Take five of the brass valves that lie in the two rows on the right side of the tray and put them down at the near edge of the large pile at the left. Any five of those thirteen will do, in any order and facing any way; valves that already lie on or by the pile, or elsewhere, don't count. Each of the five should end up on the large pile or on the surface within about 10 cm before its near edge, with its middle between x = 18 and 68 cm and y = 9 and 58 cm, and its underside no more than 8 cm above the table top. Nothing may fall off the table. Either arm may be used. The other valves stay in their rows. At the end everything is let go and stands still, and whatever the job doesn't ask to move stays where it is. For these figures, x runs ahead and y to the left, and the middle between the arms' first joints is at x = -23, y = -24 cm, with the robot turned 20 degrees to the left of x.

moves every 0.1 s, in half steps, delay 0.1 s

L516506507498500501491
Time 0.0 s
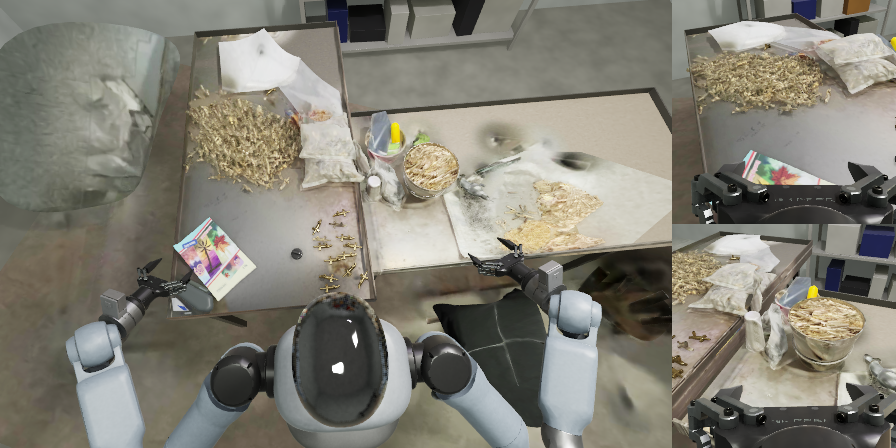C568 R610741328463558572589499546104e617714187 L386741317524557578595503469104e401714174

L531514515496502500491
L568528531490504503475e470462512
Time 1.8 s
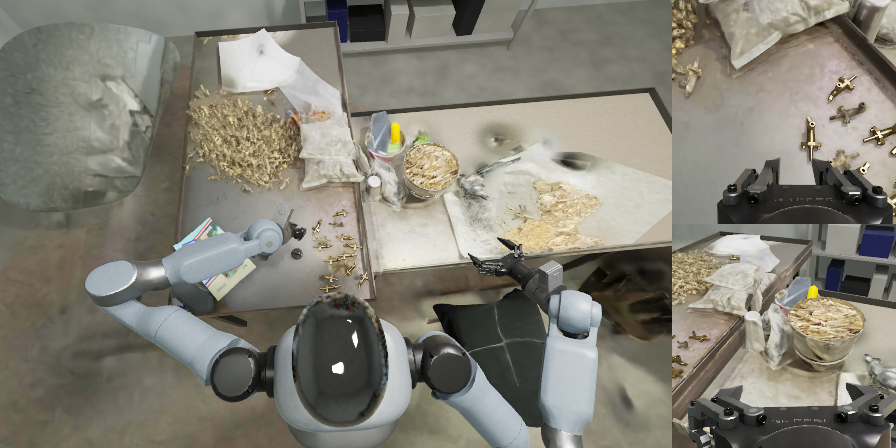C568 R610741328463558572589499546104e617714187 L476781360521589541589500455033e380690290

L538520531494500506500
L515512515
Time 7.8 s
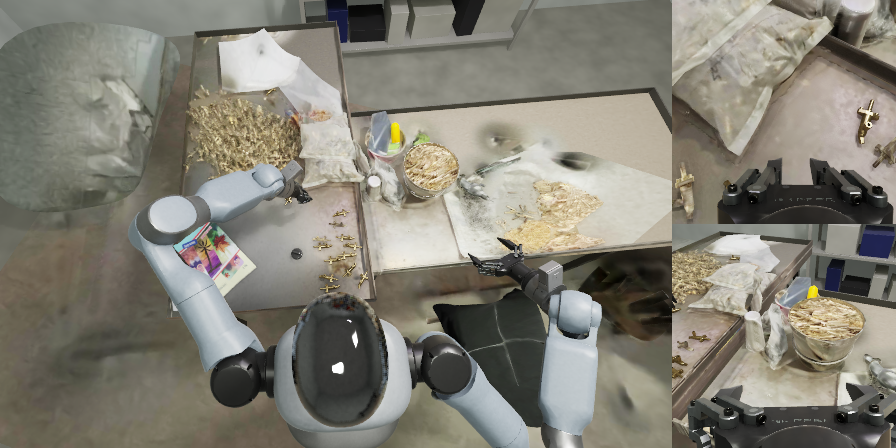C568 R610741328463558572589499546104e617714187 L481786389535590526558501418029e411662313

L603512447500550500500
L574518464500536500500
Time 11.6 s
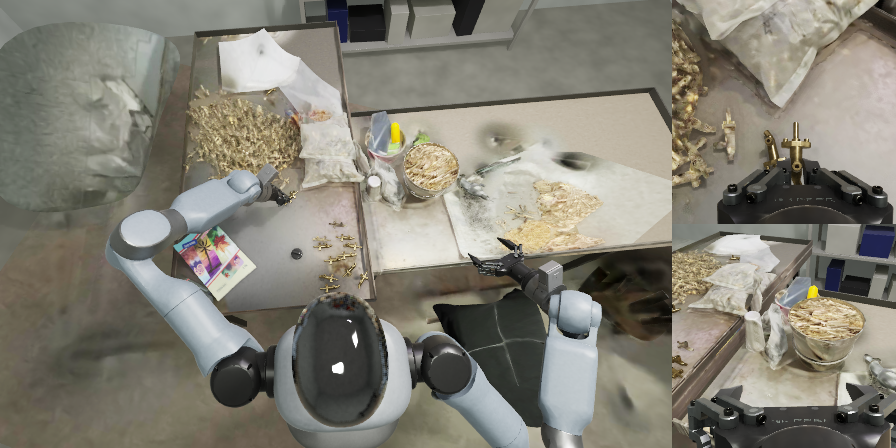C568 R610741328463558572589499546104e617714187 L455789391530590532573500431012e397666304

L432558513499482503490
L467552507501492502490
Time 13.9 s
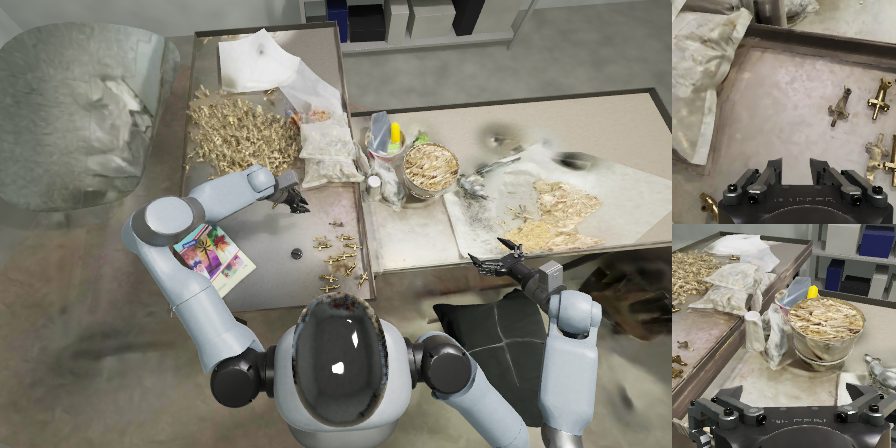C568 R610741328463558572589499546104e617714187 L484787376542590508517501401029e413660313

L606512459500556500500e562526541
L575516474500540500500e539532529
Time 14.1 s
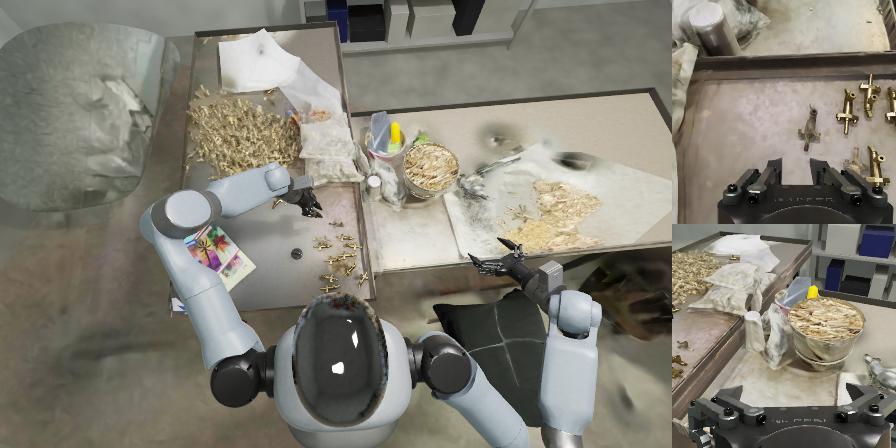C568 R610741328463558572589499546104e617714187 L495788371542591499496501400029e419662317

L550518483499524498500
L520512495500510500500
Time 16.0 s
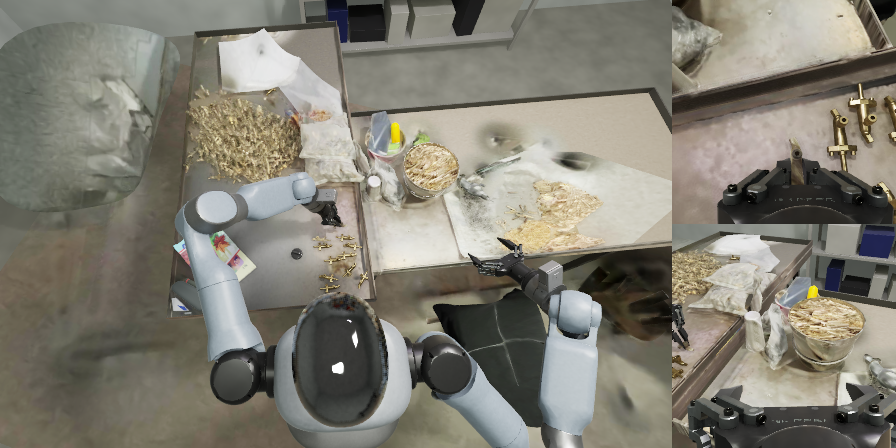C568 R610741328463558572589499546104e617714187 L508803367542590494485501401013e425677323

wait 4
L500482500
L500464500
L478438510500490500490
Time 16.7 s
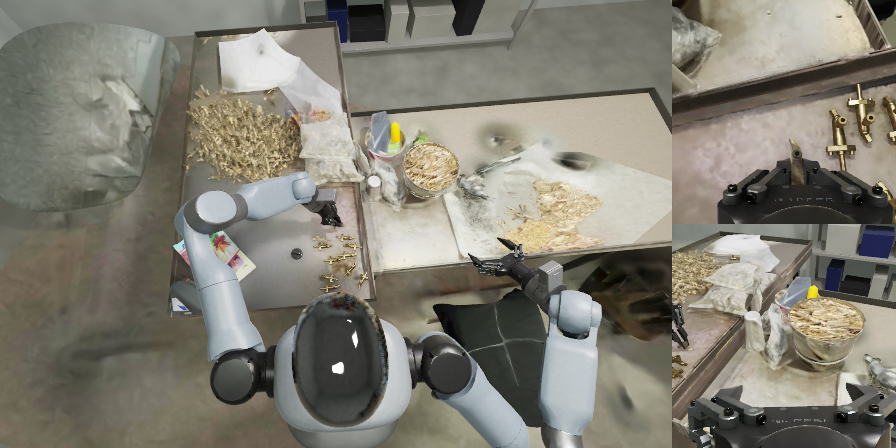C568 R610741328463558572589499546104e617714187 L507801367542590494485500401013e424675322

L461424520502482499490e444464469
L424438536502470499490e423476461
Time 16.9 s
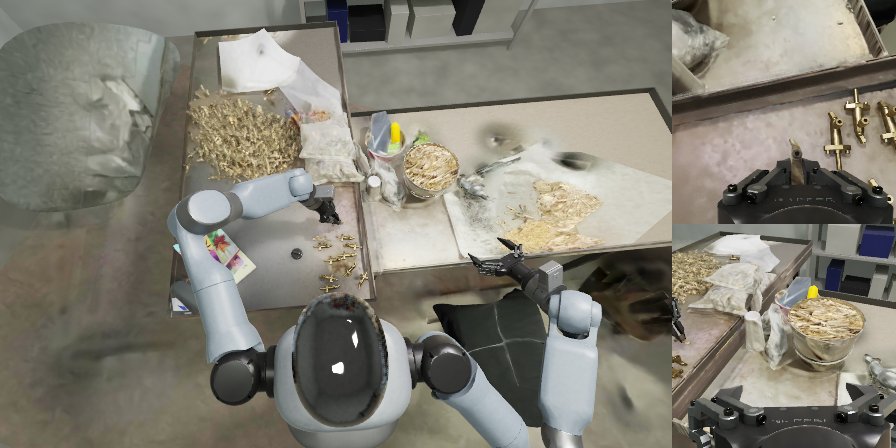C568 R610741328463558572589499546104e617714187 L505795369542590496489501401013e421672321

L401458544499460498490
L382478552500454500490
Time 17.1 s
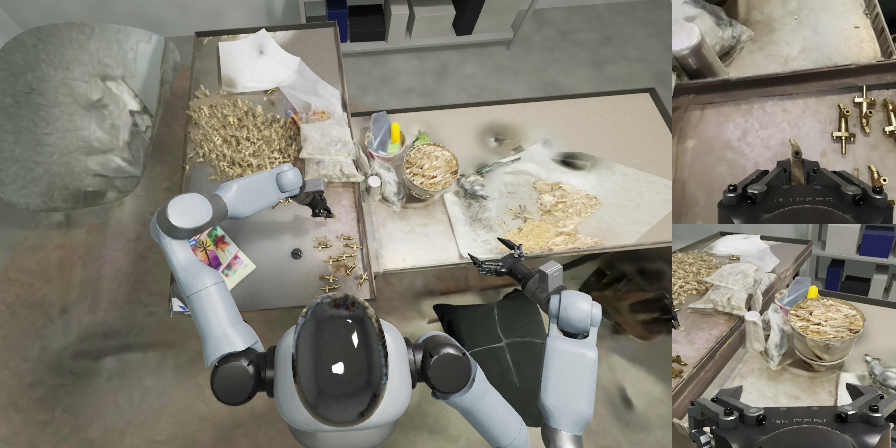C568 R610741328463558572589499546104e617714187 L493789374543590503506500400013e411670315

L382486555501454502490
L381492553500452500490
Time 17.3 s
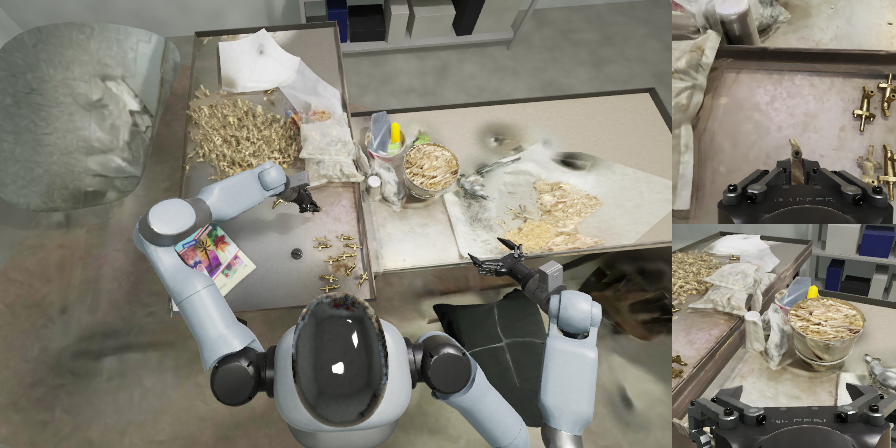C568 R610741328463558572589499546104e617714187 L481787380542590510522501403013e404670311

L379496554500452500490
L374502557501452502490
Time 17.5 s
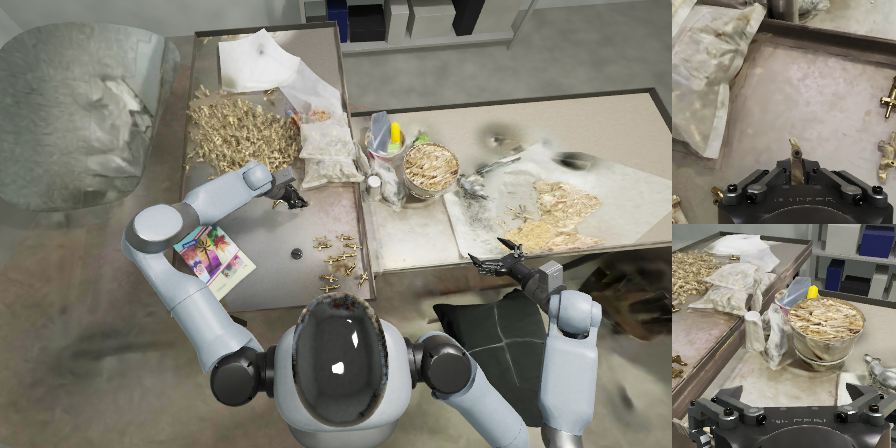C568 R610741328463558572589499546104e617714187 L469787385540590517539500408013e399670307

L376504558501452502490
L380516556500452500490
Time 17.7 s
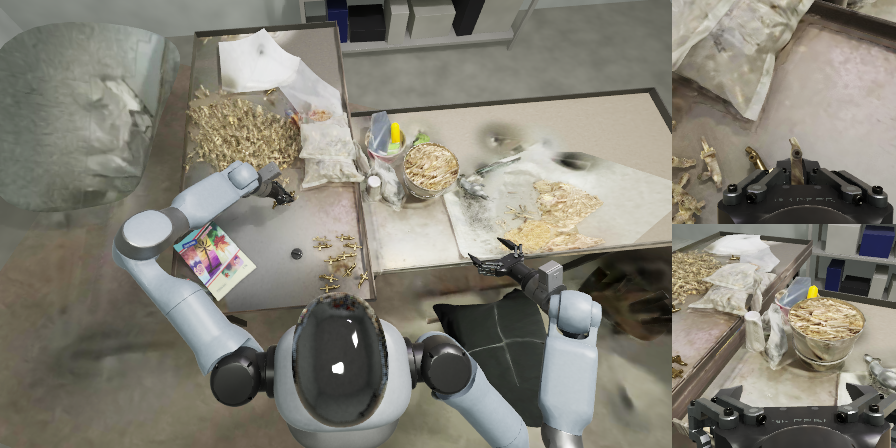C568 R610741328463558572589499546104e617714187 L456787391536590524554501416013e395672304

L382528552500454500490
L411546538500466500490
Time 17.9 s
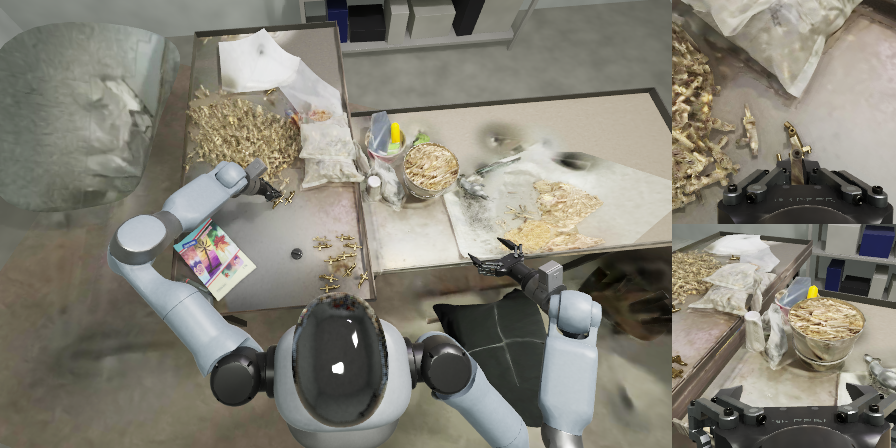C568 R610741328463558572589499546104e617714187 L444790396532590529567500426013e392675302

L440554529501478502490
L475550512500490500490e514516517
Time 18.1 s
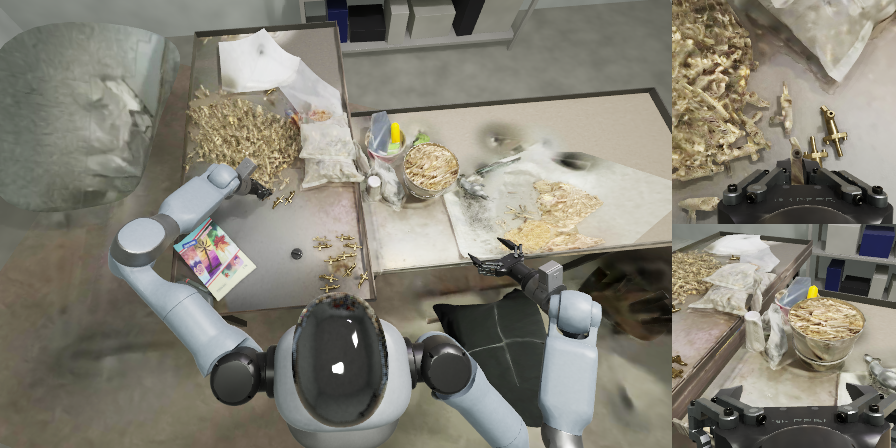C568 R610741328463558572589499546104e617714187 L437796399529590532574501432013e392678303

L492536507e517506518
L497524504
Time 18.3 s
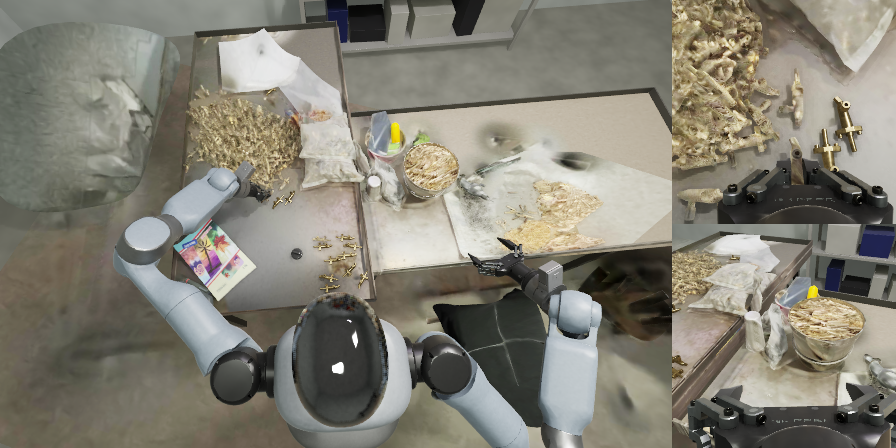C568 R610741328463558572589499546104e617714187 L437800399529590532574500433013e393679304

L497516504
L498512501500500500518
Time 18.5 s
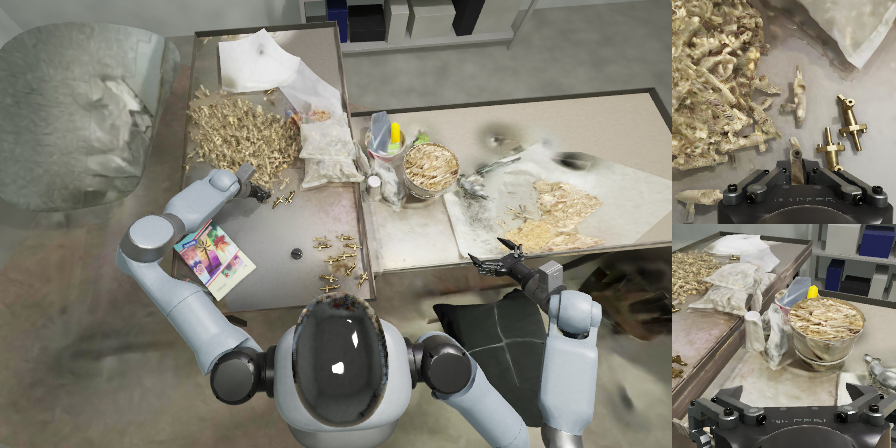C568 R610741328463558572589499546104e617714187 L436802400529590532574500433013e394680305

L499504503501500502518
L501500502501500502515e508492507
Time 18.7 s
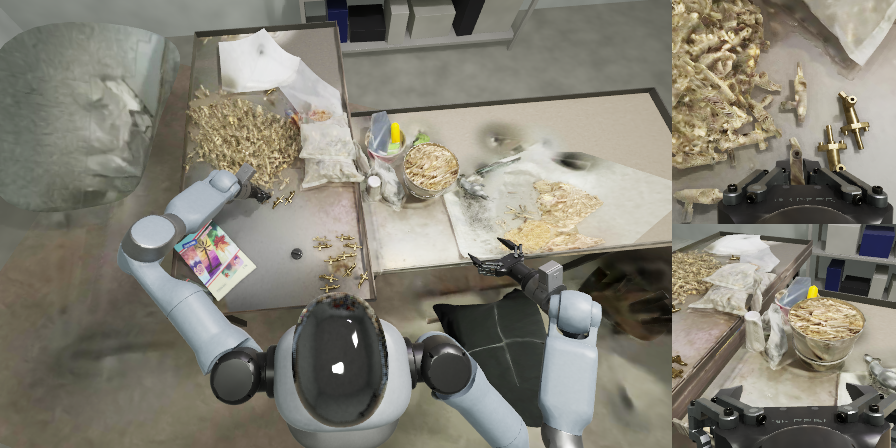C568 R610741328463558572589499546104e617714187 L436802400528590533575501433025e394680305

L503500501500500500505e508492507
hold
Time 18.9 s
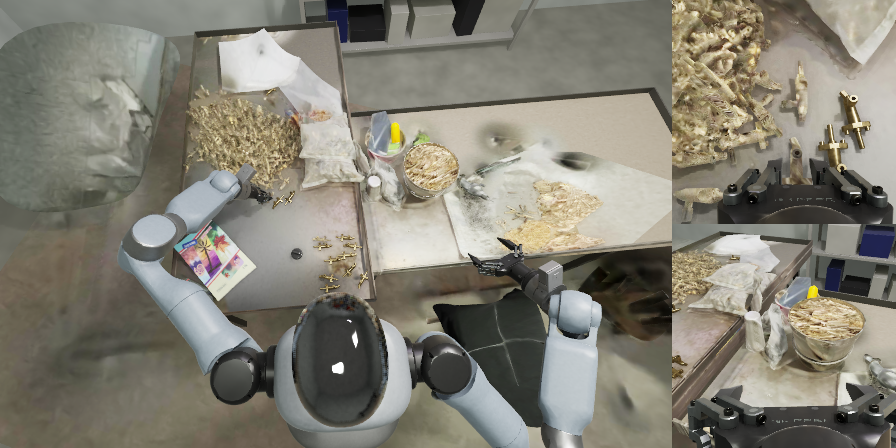C568 R610741328463558572589499546104e617714187 L436803400528590532575501433029e395679306

hold
hold
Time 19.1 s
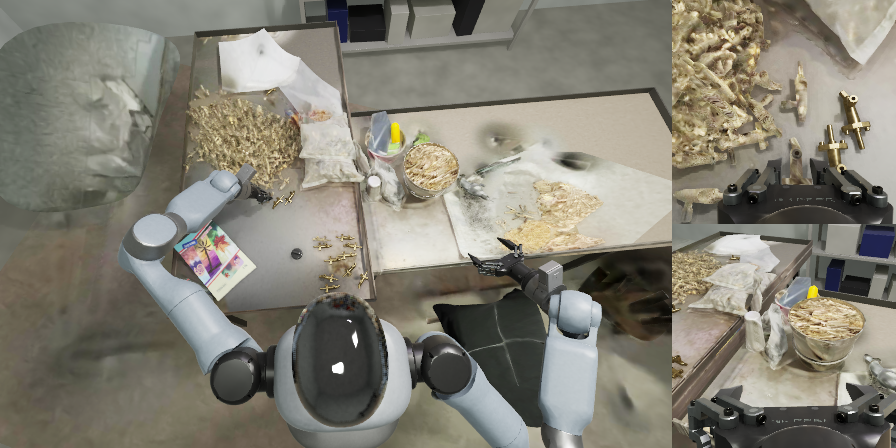C568 R610741328463558572589499546104e617714187 L436803400528590533575501433029e395679306

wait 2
L502480499
L502458499
L530436483500510500500
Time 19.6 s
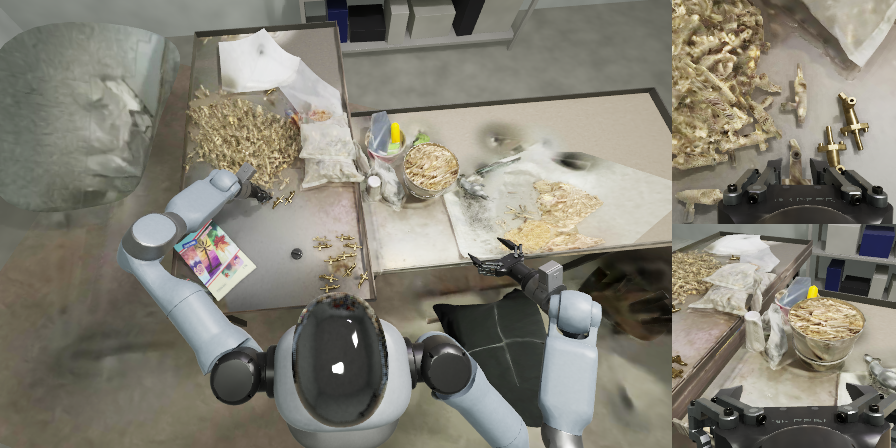C568 R610741328463558572589499546104e617714187 L437799400528590533574501433029e394677305

L554428465500520500500
L591446442500534500500
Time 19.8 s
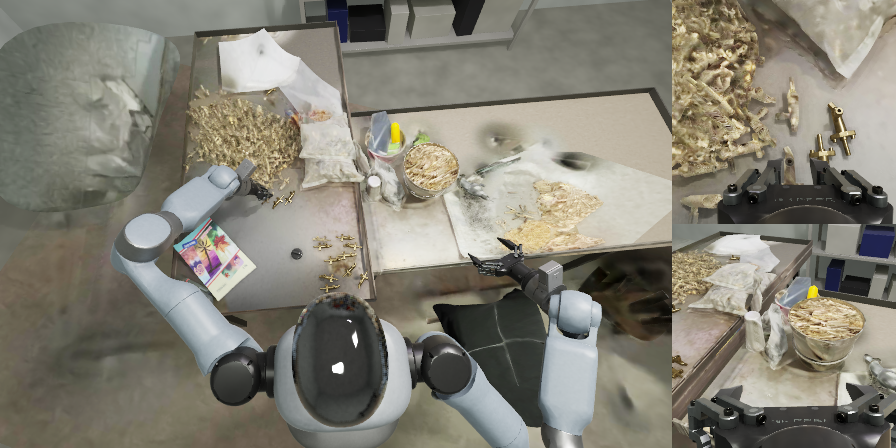C568 R610741328463558572589499546104e617714187 L442791397530590531570501428029e394672303

L610468427500540500500e518454499
L625486416497546499500e527464512
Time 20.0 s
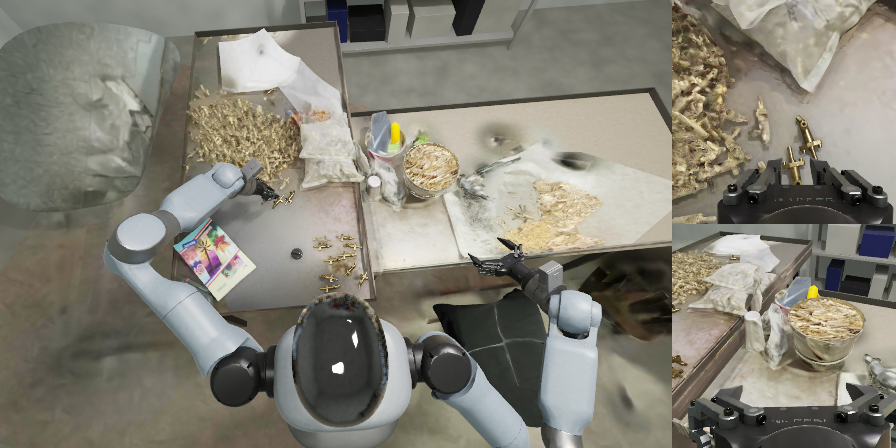C568 R610741328463558572589499546104e617714187 L449788393533590528562502422029e395669303

L625490416497546499500
L624498419499546498500
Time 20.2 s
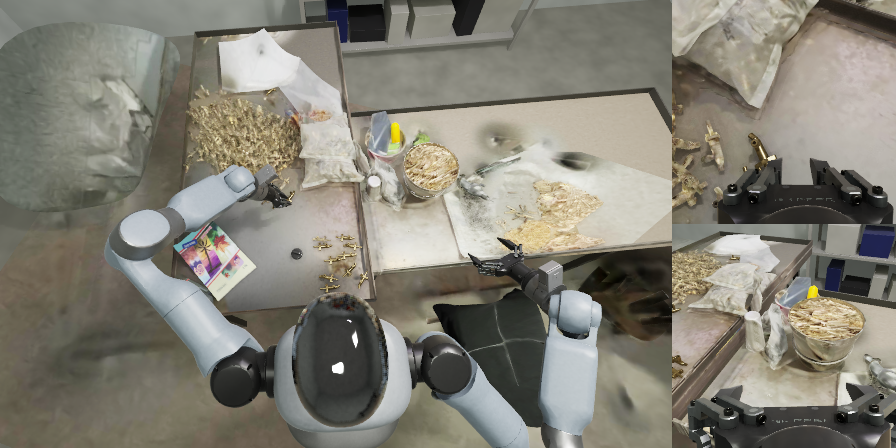C568 R610741328463558572589499546104e617714187 L465787382538590520545501411029e398665305

L629500419500546500500
L627502420500546500495
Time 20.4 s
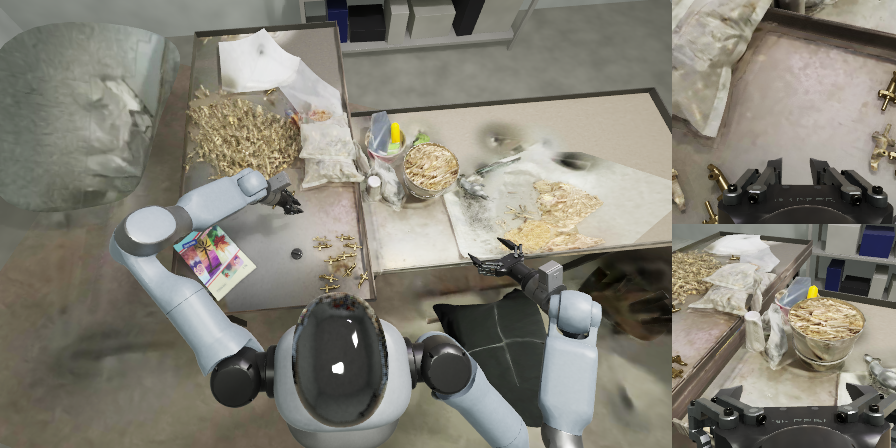C568 R610741328463558572589499546104e617714187 L474787376540590515534501406029e401664306

L627502420499546498495
L617508423499544498495
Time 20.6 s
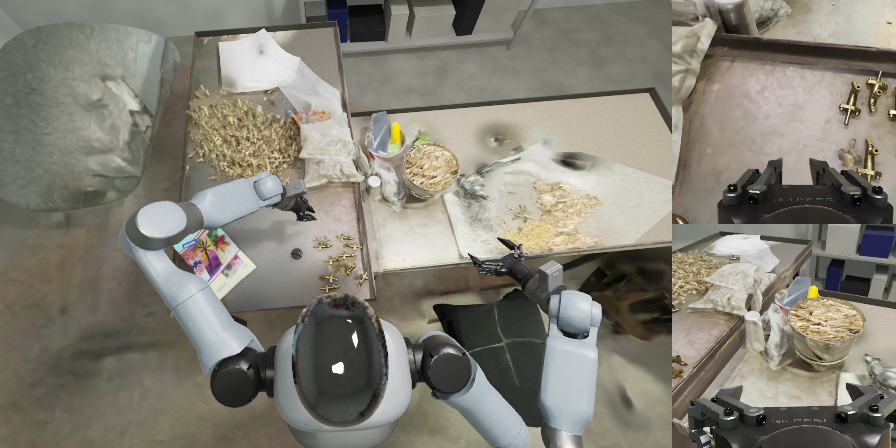C568 R610741328463558572589499546104e617714187 L490786367542590507514501401026e408662311

L610514427500540500500e550518536
L580518446498528501500e536522528
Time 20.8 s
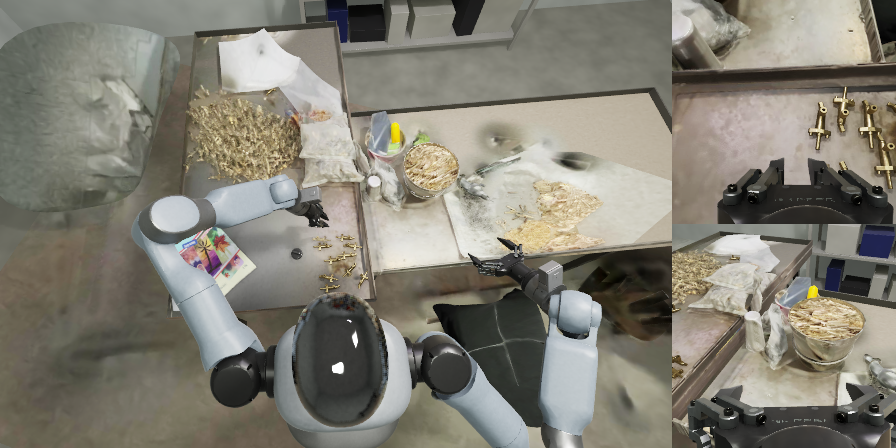C568 R610741328463558572589499546104e617714187 L501788360543590501499502400024e413663314

L555518463497520499500
L522512486500508500500
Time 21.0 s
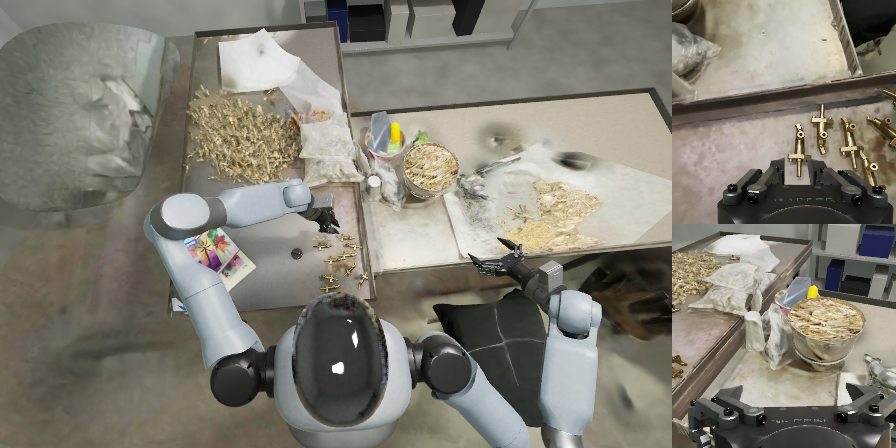C568 R610741328463558572589499546104e617714187 L507790355542590497491501400024e416665316

L507504496
hold
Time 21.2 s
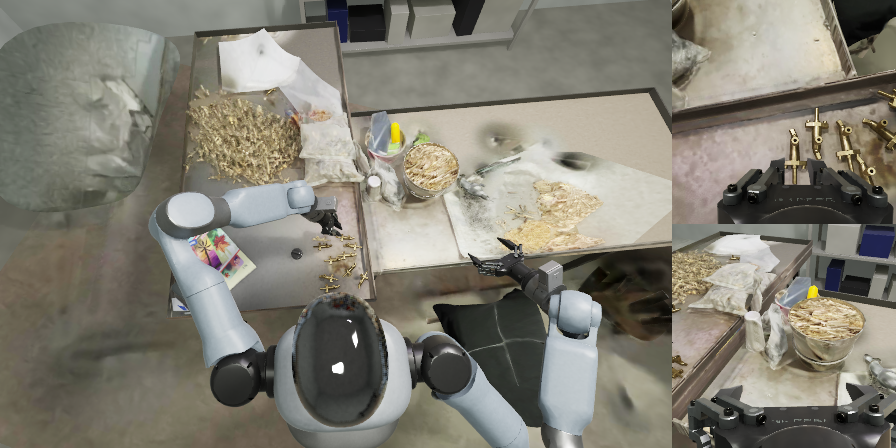C568 R610741328463558572589499546104e617714187 L508790355543590497490501400024e417665317

hold
hold
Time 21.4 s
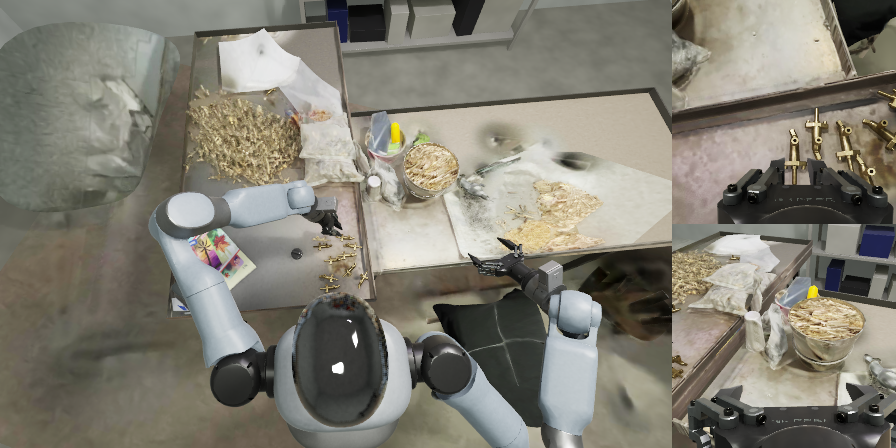C568 R610741328463558572589499546104e617714187 L508790355543590497491501400024e417666317

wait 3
L508516498
L515532498
L522548495
